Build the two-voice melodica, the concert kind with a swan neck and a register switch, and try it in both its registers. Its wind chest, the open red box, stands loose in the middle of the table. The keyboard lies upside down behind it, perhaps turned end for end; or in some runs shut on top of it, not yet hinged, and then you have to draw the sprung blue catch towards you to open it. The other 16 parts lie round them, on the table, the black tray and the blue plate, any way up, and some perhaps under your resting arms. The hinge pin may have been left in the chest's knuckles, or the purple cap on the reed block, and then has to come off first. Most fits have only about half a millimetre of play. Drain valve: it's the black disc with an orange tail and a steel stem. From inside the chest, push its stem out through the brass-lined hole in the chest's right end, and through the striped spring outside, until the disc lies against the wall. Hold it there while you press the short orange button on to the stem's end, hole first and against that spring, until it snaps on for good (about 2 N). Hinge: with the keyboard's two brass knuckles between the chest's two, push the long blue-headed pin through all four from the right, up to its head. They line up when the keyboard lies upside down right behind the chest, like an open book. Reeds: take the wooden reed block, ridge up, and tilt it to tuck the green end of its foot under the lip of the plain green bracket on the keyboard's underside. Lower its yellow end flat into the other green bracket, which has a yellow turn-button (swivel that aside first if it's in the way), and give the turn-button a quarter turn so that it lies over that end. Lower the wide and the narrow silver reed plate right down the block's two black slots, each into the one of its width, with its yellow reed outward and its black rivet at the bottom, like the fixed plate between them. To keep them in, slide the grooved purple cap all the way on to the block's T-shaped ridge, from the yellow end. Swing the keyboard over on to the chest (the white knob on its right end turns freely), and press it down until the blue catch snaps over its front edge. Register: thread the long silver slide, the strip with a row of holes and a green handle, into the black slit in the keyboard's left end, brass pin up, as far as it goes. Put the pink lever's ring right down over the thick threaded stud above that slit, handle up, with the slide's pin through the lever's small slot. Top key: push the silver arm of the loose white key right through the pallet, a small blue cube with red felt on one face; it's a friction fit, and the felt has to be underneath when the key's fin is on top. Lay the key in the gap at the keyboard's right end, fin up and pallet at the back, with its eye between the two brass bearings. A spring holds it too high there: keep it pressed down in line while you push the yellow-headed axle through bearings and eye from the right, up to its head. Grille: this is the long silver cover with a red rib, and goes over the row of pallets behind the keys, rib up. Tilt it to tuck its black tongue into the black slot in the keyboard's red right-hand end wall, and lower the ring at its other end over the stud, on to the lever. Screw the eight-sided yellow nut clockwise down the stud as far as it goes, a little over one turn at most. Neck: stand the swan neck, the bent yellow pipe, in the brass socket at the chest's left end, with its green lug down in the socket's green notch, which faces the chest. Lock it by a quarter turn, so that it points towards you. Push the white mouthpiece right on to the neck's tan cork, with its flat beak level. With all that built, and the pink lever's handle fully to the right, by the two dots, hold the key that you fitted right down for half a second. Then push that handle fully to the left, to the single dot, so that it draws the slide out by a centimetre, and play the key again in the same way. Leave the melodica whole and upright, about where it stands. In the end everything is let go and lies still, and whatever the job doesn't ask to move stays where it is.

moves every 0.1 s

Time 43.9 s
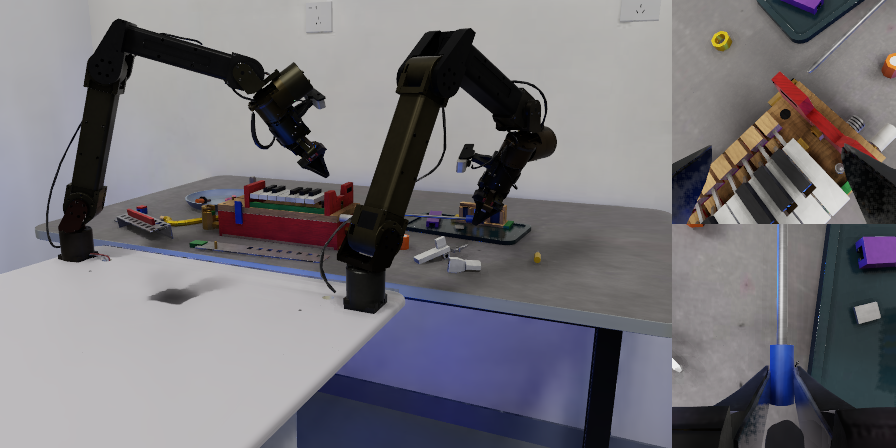C515 R570578548472587540540473587015 L490554565548577541539523411085

L495503516492518511500
L495502516491519510500
L495502516491519508500
L494503516490520506500
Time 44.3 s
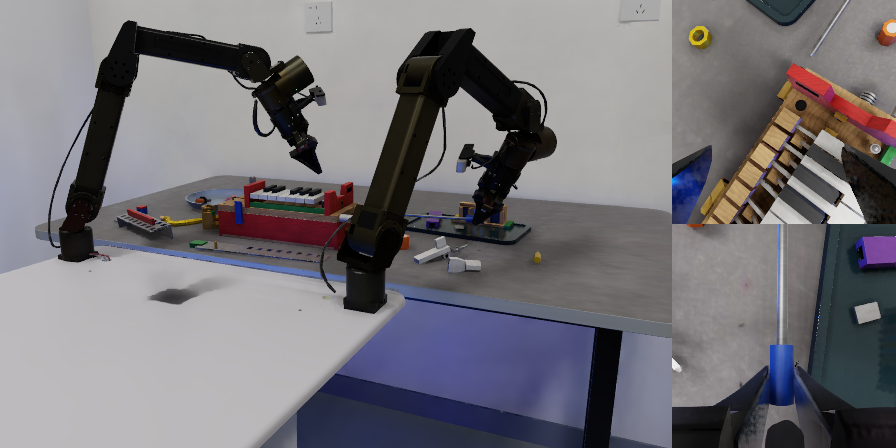C515 R570578548472587540540473587015 L488554573546586523517517403085

L495506515490519503500
L495507513490518501500
L497506508492514500500
L499506504493511500500
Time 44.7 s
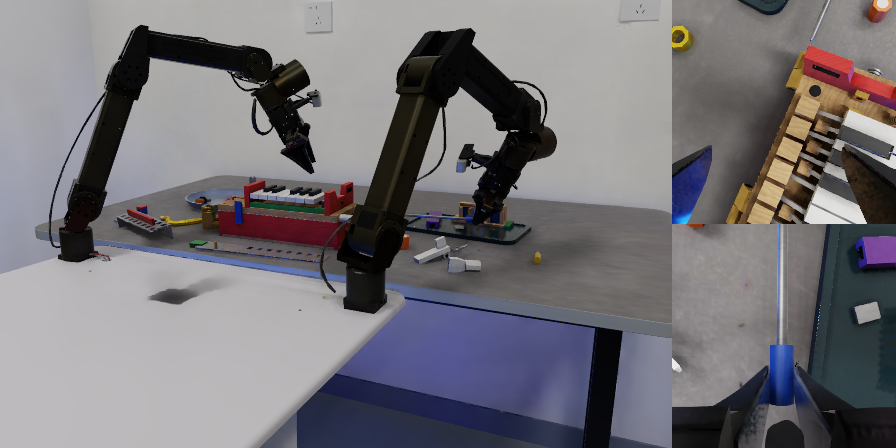C515 R570578548472587540540473587015 L486557581546588507500508400085

L500506502494509499500
L499505501495508499500
L499504501495507499500
L499504502495506499500
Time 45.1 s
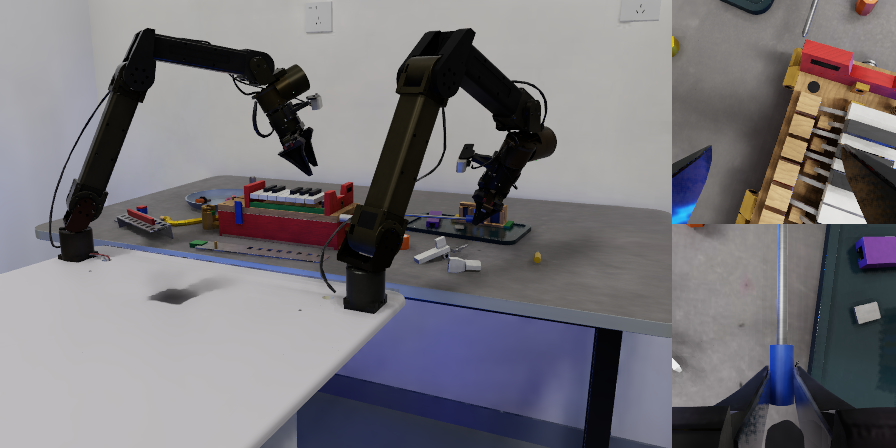C515 R570578548472587540540473587015 L486559582547588500491504400085

L499505501495506499500
L499504500495506499500
L500502499496505499500
L500501497497503499500
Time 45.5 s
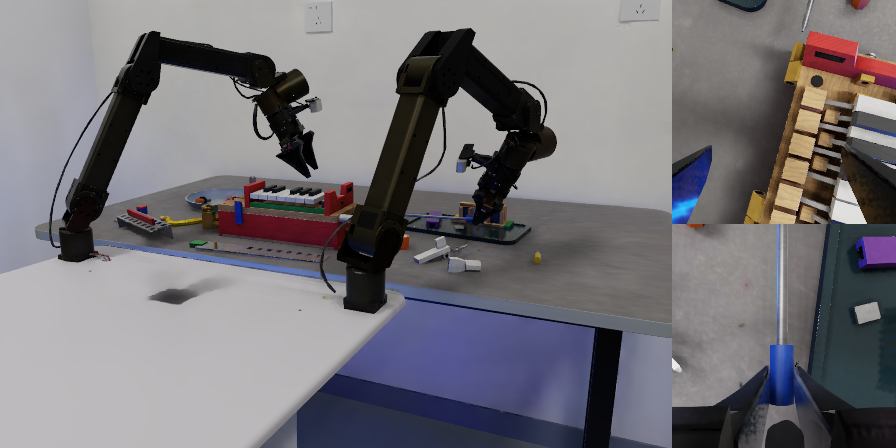C515 R570578548472587540540473587015 L486560584547588496487502401085

L500500496497502499500
L501499495497501499500
L501500495497501499500
L500500496
L500499496
L501499495
L501500495
L500499496
L500500496
L500500495
L501499495
L501499496
L501499496
L501499496
L501499496
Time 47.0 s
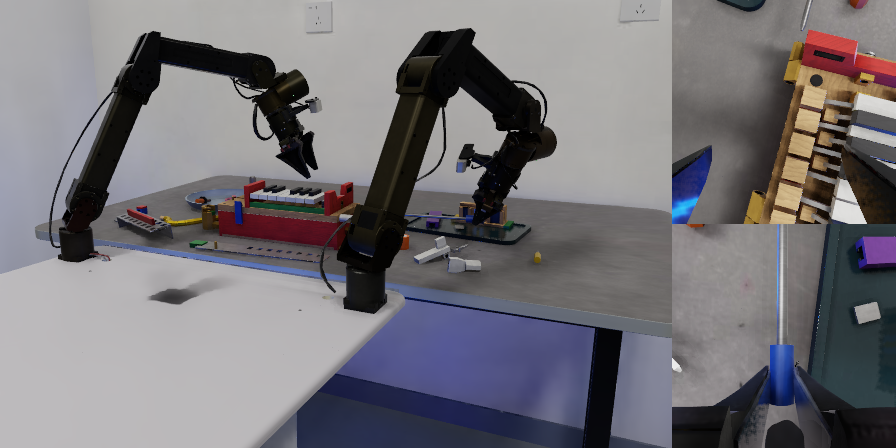C515 R570578548472587540540473587015 L486560584547588495486502401085

L501499496
L500499497
L500499497
L500499497
L500499497
L500499497
